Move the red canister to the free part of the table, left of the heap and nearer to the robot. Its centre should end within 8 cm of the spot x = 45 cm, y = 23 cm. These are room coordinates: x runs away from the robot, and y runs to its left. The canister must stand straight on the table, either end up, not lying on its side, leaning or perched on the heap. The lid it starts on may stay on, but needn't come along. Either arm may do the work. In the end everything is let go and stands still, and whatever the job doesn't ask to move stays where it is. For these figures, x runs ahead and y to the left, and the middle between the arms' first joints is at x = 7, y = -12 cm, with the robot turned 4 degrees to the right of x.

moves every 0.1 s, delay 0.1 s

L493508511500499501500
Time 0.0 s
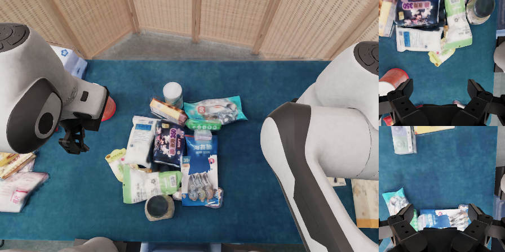C567 R560646301501600502493502400085e551562182 L437648307499600497489497401085e426561192

L486515522500499502500
L483520529500499503500
L484518529501499503500
L484515527501499503500
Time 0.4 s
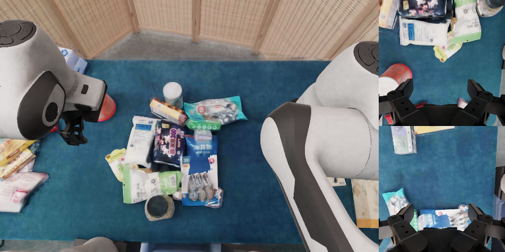C567 R560646301501600502493502400085e551562182 L432654315496600497490497401085e427558201

L483516525501499503500
L484518527500499503500
L485518528501499503500
L484517527500498502500
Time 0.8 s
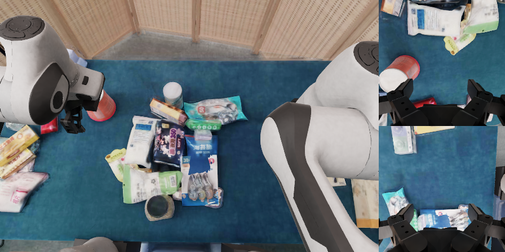C567 R560646301501600502493502400085e551562182 L425661325492600498492498400085e428555214

L483517527500498502500
L483517527500499503500
L484517527501499503500
L485518527501499503500
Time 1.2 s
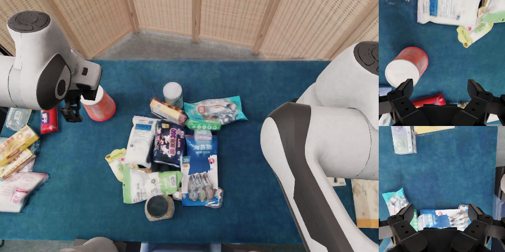C567 R560646301501600502493502400085e551562182 L418668336489599499494498400085e428554229

L483517528501499503500
L484517527500498503500
L484518527500498503500
L484517527501499503500
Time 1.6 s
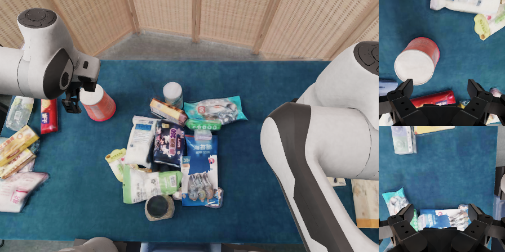C567 R560646301501600502493502400085e551562182 L412675347485599499497498400085e427556243

L485516525501499503500
L490510516
L492507513
L493507512500499501500
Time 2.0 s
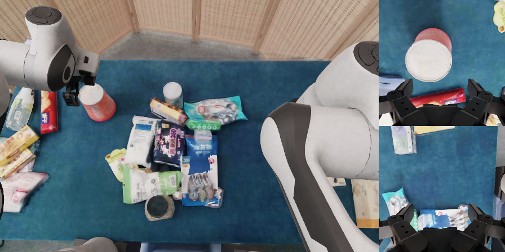C567 R560646301501600502493502400085e551562182 L407681355482598500498499400085e426559253

L491509513500499502500
L494509512
L496505509
L495504507
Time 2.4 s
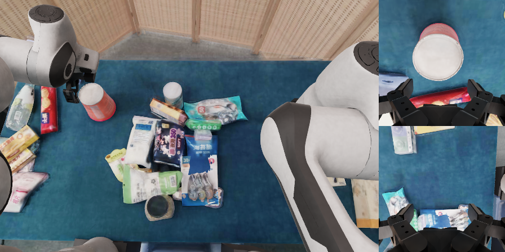C567 R560646301501600502493502400085e551562182 L405684359481598499499499400085e425561258

L495505506
L496505507501500501500
L497504507
L497504506
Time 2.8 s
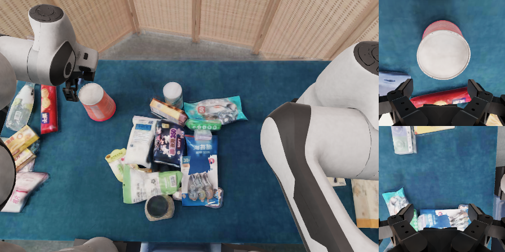C567 R560646301501600502493502400085e551562182 L403685361480598500499500400085e425562260

L497503503
L498501502
hold
hold
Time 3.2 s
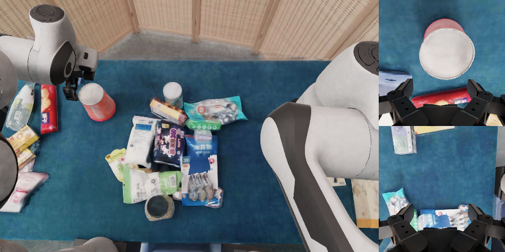C567 R560646301501600502493502400085e551562182 L402686363480598500499500400085e424563262

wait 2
L499509495
L498518490499500501500
L499525492
L501525499
L505517503
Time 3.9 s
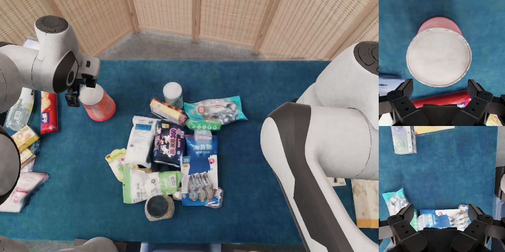C567 R560646301501600502493502400085e551562182 L402693360479598499499499400085e424564264

L508513501
L506505501501500501460
L502502500501500500460
L499500500500500500460
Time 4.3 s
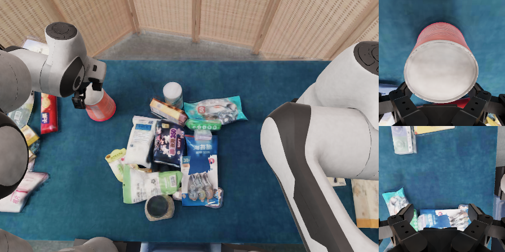C567 R560646301501600502493502400085e551562182 L404697360479598500499499400082e425566267

L499501499500500500460
L499501500500500500460
L500501500
L500501500
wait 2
L500497500
L500493500
L500477500
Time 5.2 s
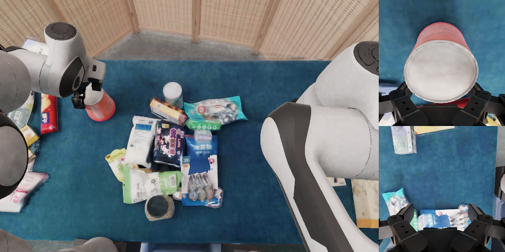C567 R560646301501600502493502400085e551562182 L404697360479598500499500400081e425565266

L500462499
L501471499
L502491499
L502507500
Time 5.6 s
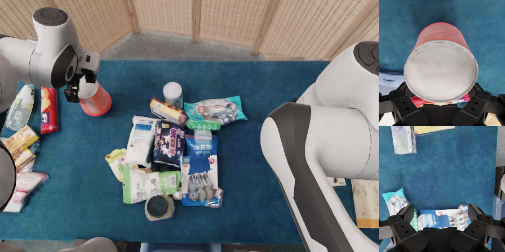C567 R560646301501600502493502400085e551562182 L404686360478598500499500400081e425562260

L501503501
L500496501
L500497500
hold
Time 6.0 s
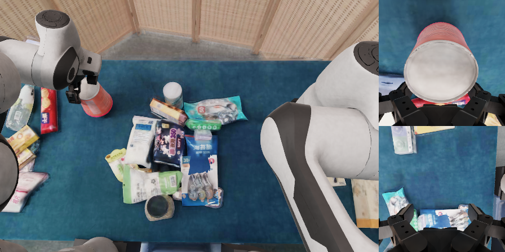C567 R560646301501600502493502400085e551562182 L404688360479598500499500400081e425563261

hold
hold
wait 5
L497499485
L494498470
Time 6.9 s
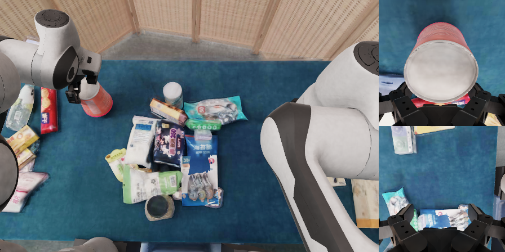C567 R560646301501600502493502400085e551562182 L404687360479598500499499400081e425562260

L494497470
L494498473
L494500473
L492500466
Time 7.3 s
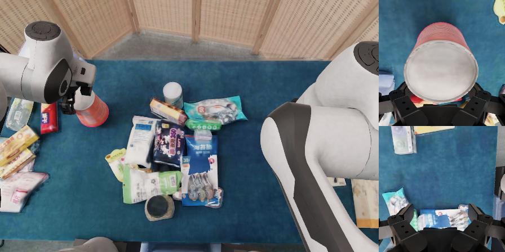C567 R560646301501600502493502400085e551562182 L402686348479598499499499400081e425559251

L491499465
L492499466
L493501468
L493502468
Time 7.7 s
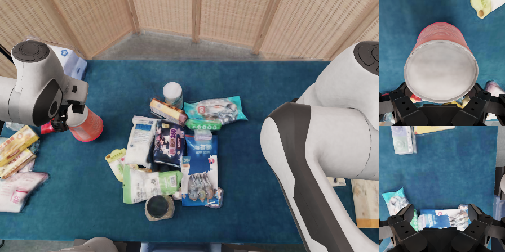C567 R560646301501600502493502400085e551562182 L398686334479598499499499400081e425556240

L492504467
L493505468
L496503482
L497506490
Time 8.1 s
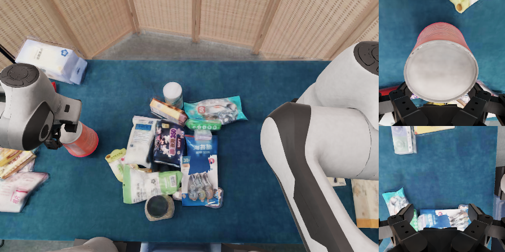C567 R560646301501600502493502400085e551562182 L396688321479598499499499400081e425554231

L497512491
L497515487
L498511491
L499508498
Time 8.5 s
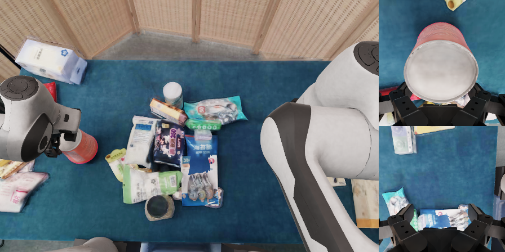C567 R560646301501600502493502400085e551562182 L395692316479598499499499400081e424554230

L499508501
L499510500
L499509500500499500490
L499505500
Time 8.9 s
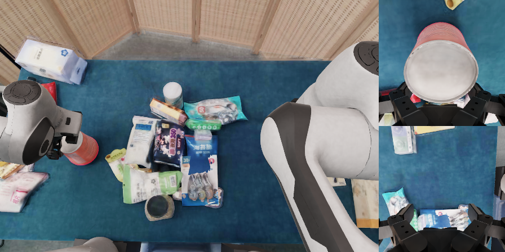C567 R560646301501600502493502400085e551562182 L395695316479598499499499400081e424555232

L500506501
L499507502
L499507501
L499503501
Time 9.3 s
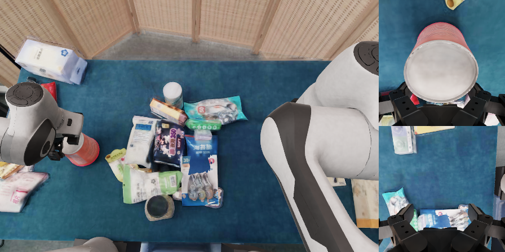C567 R560646301501600502493502400085e551562182 L395697315479598499500499400081e424555235

hold
hold
hold
L500501501501500500514
hold
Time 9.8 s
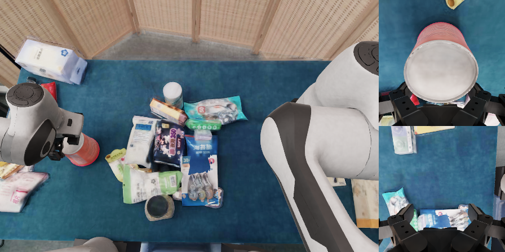C567 R560646301501600502493502400085e551562182 L394697316479598499500499400081e423555235

hold
hold
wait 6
L496494500
L493488500
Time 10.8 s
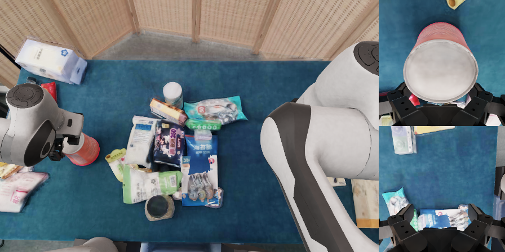C567 R560646301501600502493502400085e551562182 L394697316479598500500500400085e423555234

L492471499
L495458498
L497452498
L498454498
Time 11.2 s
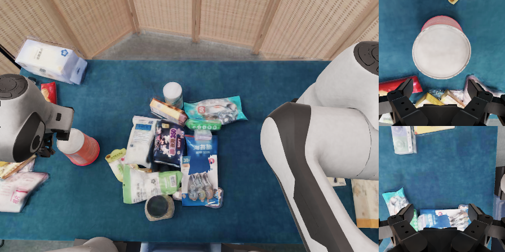C567 R560646301501600502493502400085e551562182 L391685316479598501500501400085e425554225

L499476499
L501492500
L502504499
L502501500
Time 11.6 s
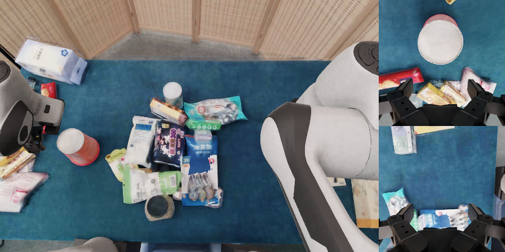C567 R560646301501600502493502400085e551562182 L390676316479598500500500400085e426555216

hold
hold
hold
hold
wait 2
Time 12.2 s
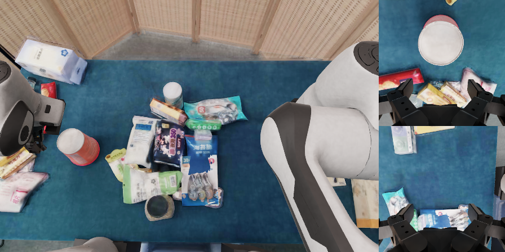C567 R560646301501600502493502400085e551562182 L391676316479598500500500400085e426555216

hold
hold
hold
hold
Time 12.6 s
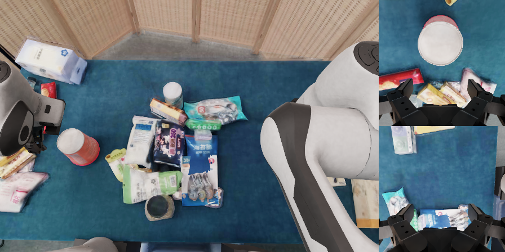C567 R560646301501600502493502400085e551562182 L391676316479598500500500400085e426555216

hold
hold
hold
hold
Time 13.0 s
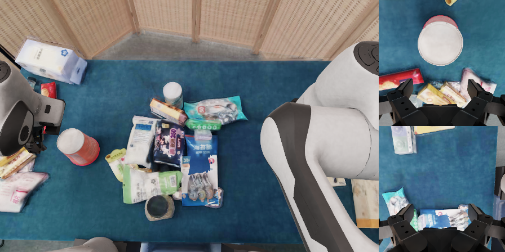C567 R560646301501600502493502400085e551562182 L391676316479598500500500400085e426555216

hold
hold
hold
hold
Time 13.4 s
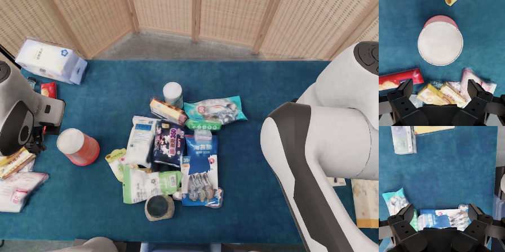C567 R560646301501600502493502400085e551562182 L391676316479598500500500400085e426555216

done
